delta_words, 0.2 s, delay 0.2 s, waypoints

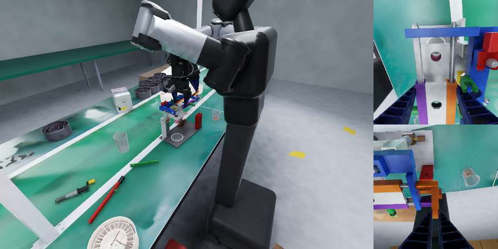R 60 387 947, 23 96 -18, 62 0 78, 12. L -35 425 826, -5 100 -7, -79 0 62, 64. Camera 644, 0 56 83, 100 0 0

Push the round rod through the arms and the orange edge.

R down 1 near 4 tipaway 2 tipleft 2 close 5 L up 1 tipaway 0 close 41
